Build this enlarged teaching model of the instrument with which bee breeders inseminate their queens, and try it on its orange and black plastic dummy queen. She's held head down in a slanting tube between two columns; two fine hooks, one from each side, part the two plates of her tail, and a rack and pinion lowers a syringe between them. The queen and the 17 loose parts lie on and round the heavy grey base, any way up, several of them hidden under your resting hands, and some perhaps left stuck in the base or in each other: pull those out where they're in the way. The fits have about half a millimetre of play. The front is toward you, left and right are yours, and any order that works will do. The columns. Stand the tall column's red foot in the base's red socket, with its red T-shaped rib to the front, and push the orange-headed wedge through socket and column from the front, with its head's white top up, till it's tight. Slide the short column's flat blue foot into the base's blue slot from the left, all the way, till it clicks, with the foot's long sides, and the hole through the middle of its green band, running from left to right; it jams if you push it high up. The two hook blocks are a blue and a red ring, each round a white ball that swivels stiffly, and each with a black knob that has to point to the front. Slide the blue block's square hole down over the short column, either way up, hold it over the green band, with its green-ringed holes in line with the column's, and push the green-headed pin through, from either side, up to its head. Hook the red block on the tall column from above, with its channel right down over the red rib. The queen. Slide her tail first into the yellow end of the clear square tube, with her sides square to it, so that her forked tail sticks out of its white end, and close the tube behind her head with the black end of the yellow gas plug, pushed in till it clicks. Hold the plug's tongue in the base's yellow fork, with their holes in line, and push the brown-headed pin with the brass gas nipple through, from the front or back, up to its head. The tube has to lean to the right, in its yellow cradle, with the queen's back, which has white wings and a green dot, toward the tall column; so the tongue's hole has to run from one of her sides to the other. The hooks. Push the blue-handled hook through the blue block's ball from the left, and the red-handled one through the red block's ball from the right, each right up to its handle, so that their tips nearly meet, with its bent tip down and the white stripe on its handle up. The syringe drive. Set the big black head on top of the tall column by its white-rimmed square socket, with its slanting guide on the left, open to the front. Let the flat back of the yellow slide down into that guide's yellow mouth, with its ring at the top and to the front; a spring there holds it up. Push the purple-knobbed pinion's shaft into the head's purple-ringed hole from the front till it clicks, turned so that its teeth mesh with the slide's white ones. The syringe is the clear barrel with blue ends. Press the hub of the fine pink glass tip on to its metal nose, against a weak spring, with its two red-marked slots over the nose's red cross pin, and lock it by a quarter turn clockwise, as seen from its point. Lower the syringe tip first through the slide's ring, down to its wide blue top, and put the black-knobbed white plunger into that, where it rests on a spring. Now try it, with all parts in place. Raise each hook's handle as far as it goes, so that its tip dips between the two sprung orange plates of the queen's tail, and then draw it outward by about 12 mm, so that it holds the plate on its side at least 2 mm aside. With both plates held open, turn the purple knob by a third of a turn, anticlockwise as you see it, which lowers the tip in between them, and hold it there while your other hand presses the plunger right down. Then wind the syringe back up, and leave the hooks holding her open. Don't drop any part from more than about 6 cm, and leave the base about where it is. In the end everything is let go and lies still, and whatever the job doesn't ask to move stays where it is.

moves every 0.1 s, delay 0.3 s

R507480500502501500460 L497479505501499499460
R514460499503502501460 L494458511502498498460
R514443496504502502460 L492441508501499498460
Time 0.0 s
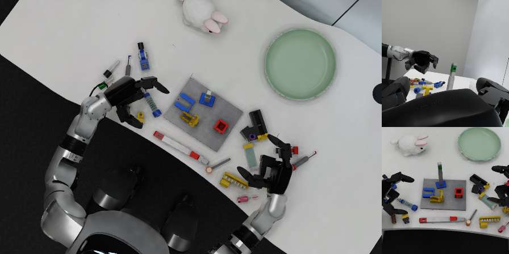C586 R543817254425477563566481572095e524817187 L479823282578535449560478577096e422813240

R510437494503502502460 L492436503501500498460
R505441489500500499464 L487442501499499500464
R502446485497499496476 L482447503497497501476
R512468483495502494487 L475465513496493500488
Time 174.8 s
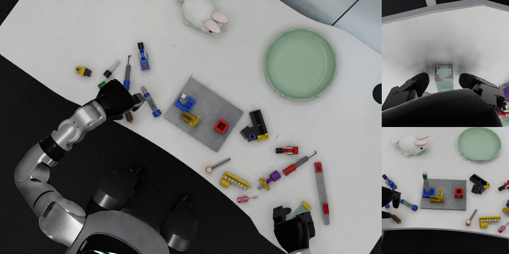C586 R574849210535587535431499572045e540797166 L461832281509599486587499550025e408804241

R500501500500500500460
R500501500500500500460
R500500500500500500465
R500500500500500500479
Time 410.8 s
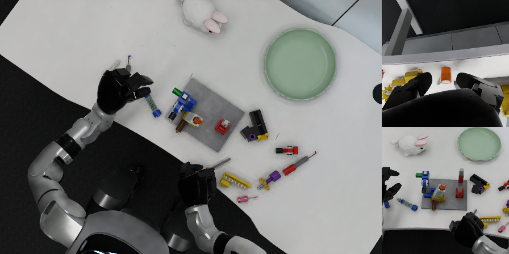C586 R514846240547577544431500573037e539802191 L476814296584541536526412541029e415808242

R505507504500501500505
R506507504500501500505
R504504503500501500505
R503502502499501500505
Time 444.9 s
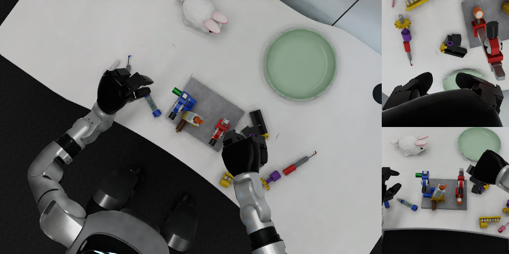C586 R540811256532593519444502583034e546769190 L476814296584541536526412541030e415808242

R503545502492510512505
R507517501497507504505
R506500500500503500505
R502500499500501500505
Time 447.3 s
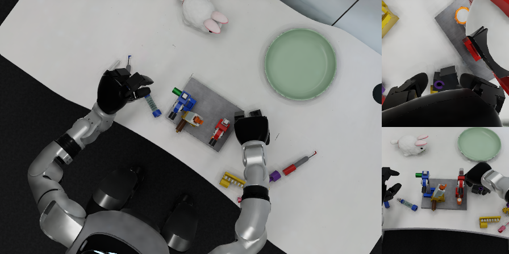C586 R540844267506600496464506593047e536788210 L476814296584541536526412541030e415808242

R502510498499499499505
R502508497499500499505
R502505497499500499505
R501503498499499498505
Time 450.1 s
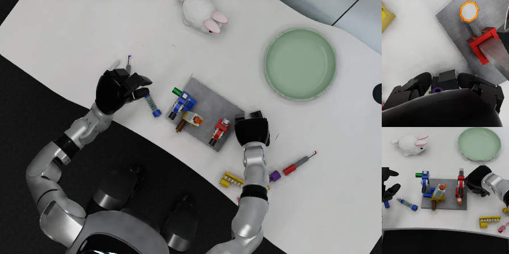C586 R542846265508600494465509593038e536790208 L473810294586540532525413542028e413808241

R479467470509504539490 L508477467487519471500
R476447470515503541490 L502474470487517470500
R474433472519502541490 L497473472488517470500
R470420484525501539490 L493474476489515470500
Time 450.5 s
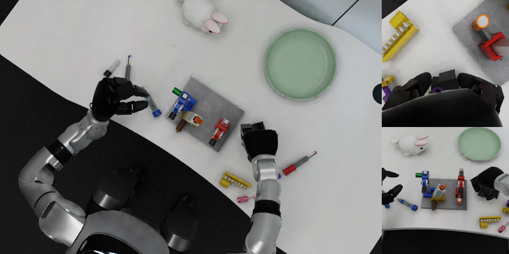C586 R541839254477597497472496596038e543785197 L476801283598515509508415553026e410808237

R466415495528501537490 L490476479490513471500
R466417509529504537490 L501499485492510477500
R468422517527507537490 L513520490494508483500
R473428520524510539490 L513522496497505492500
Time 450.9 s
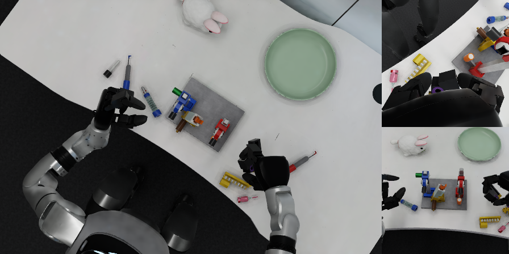C586 R534817246439576520486465593038e547780182 L474792275598480492489424564026e414812235

R480432518520512539490 L507514496500503499500
R486437513515512541490 L502505496
R488440510512511542490 L503502497
R489447504507509543490 L503501497
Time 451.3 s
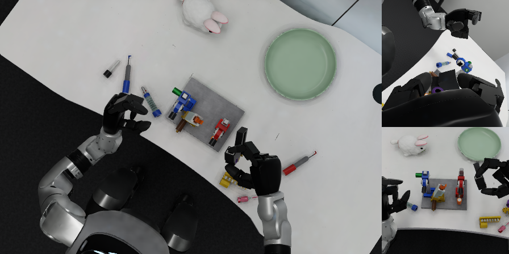C586 R525793252417535544517441579038e547778178 L477796274593464488481429568026e420815233

R490452500504507544490 L503501497
R488461493498504543490 L502501498
R486466489494502543490
R477478481487497541490
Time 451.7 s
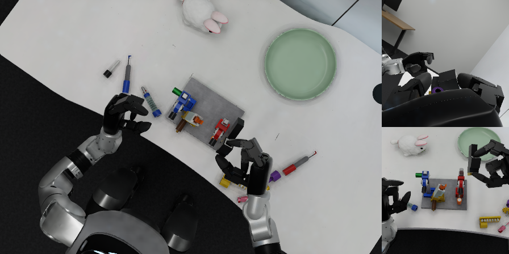C586 R521775254418488556554451569038e547778178 L477797273593465487482429568026e420816233

R469486475483493539490
R476505491485493539490
R487520510489497541490
R490537534492503539490e487565546
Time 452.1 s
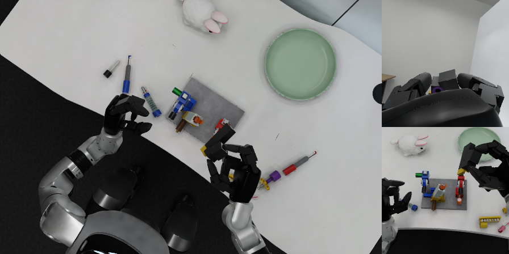C586 R514766249432459561569492572038e547779179 L477797273593465487483429568026e420816233

R486547546492507535490e471571552
R466541545493505526490
R454532540493503520490
R467518522495501510490
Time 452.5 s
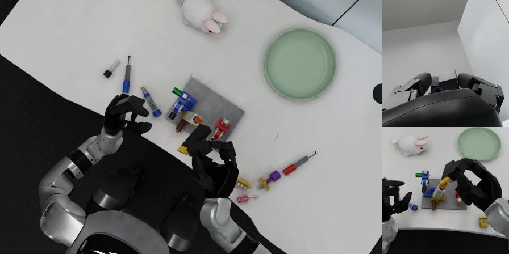C586 R507778258457439567559536572038e542792189 L477797273593465487483429568026e420816233

R489507509499502504490
R503499500
R500495499
R498495498
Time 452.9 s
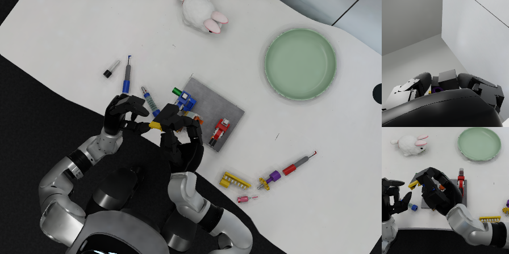C586 R495788269468439573554552566038e530806203 L477797273593465487483429568026e420816233

R498495498
R498495498
R499496498
R500498499
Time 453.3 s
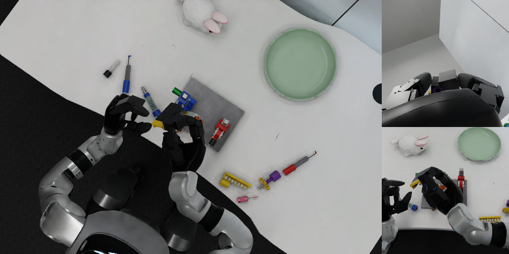C586 R495788269469439573555551567038e530806203 L477797273593465487483429568026e420816233

hold
hold
hold
L500499501498502500500
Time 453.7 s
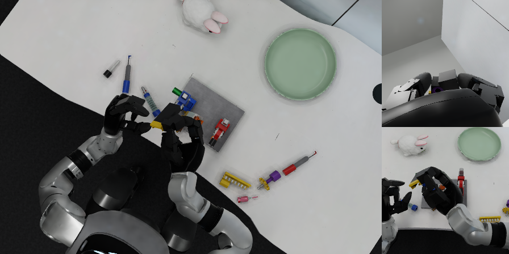C586 R495787268469437572554551568038e530806203 L477797273593465487483429568026e420816233

L500498502496504501500
L505496501496503500500
L510494500
L512494498
L511495498
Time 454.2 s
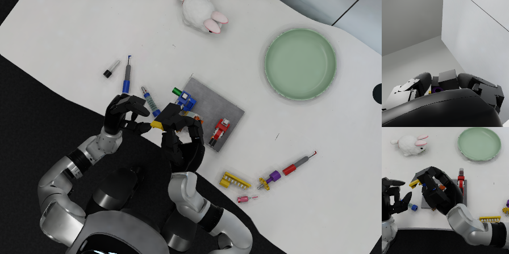C586 R495787268469437571554551568038e530806203 L478797273593466485485431570026e420815234

L510496498
L506498499
L506498498
L506497498
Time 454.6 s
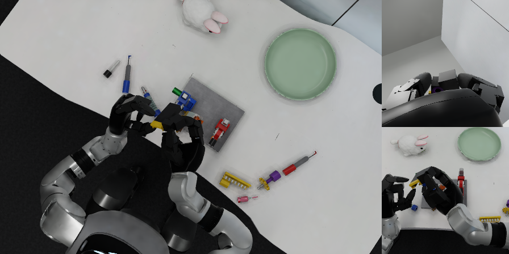C586 R495787268469437572554551567038e530806203 L482795273592465485485432571026e421816234

L508496498
L507496498
L505497499
L503499499
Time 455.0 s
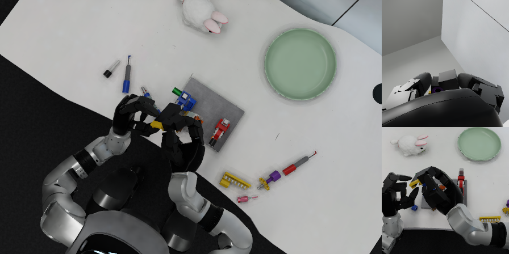C586 R495787268469437572554551567038e530806203 L484794272592465485485432571026e422816235

hold
hold
L500499499501500500476
L500499499501500500476
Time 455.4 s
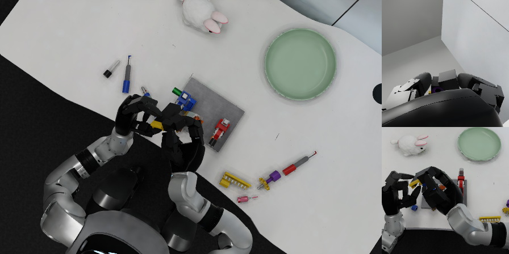C586 R495787268469437572554551567038e530806202 L485794272592465485485432571026e423816235

L500499500501500500486
L500500500500500500489
L500500500500500500489
L500500500500500500489
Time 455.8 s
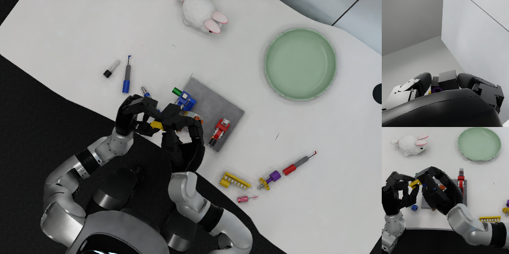C586 R495787268469437571554550568037e530806202 L485794272592465485485431571015e423816235

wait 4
R500500500499500500520
R500500500499500500520
R500500500499500500517
R499499500500499500511
R499499500500499500509
R499500500500500500507
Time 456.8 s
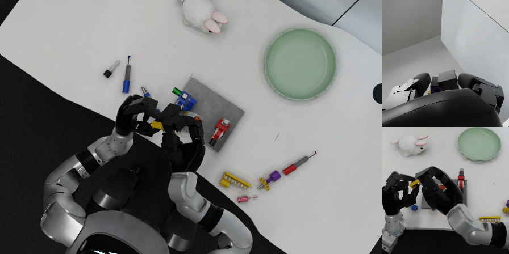C586 R495787268470438572554551567044e530806203 L485794272592465485485431571015e423816235

R500500500500500500506
R500500500500500499506
R500500500500500500506
R500500500500500500505
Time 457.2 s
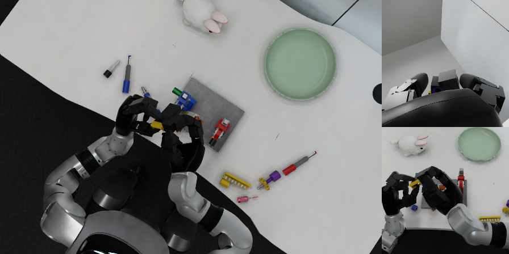C586 R495787268469438572554551567047e530806202 L485794272592465485485431571015e422816235

R500500500500500500505
R500500500500500500505
R500500500500500500505
R503505494500500500505 L495492501
R505511488500500500505 L489484502501499500490
R506514483501500500505 L487476502500500501490
R506514482501500500505 L488471502
R517509487498504497505 L506479510495502509490
R528504492495509494505 L524488519491503516490
R539497494494514491505 L536498525488504522490
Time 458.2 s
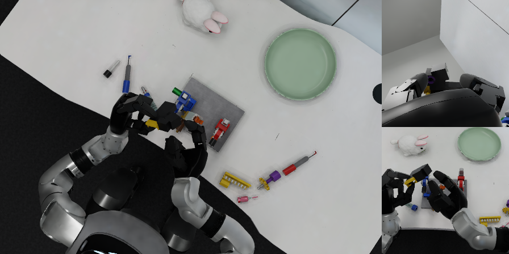C586 R498791264470438573554551566047e532807197 L482787273593467485486430570015e420814237

R545492494494517489505 L540505524487505524490
R539477495505512485505 L535508520487505524490
R530464496516507482505 L530509517487504523490
R519458496523500476505 L523510512488504522490
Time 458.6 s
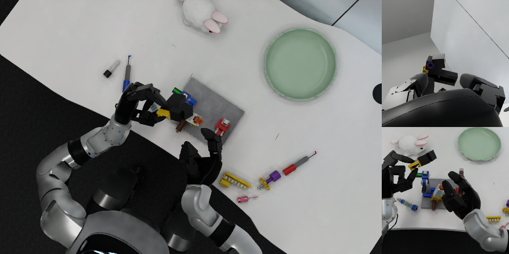C586 R510792261475447581569549554047e537803192 L492783279597485482505436577015e421808245

R513459495526498472505 L520508509489504520490
R511466493523497468505e508486488 L516506506490504518490
R511473491520497465505e507486487 L514505504490503518490
R516484491513498462505 L511504502491503518490
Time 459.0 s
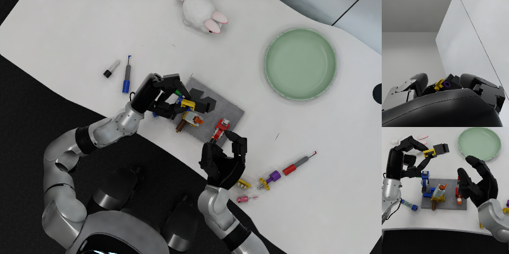C586 R519779260463438569579517559047e542796188 L503785283597507475525451583015e427802253

R519494492507499460505 L509503501491503518490
R530511503501500466505 L506503499491503517490
R539525514498501473505 L504502498491503517490
R531521513498502485505 L501501496491503517490
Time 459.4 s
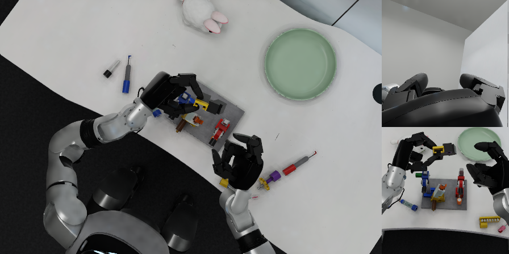C586 R523773256434449556574471561047e545791184 L508786282591524467540467586015e431796258

R518510506499503493505 L499501495491502517490
R507501500500502497505 L499505494491502517490
R504499499501501499505 L501508495491501516490
R504498499501501499505 L505513499494500511490
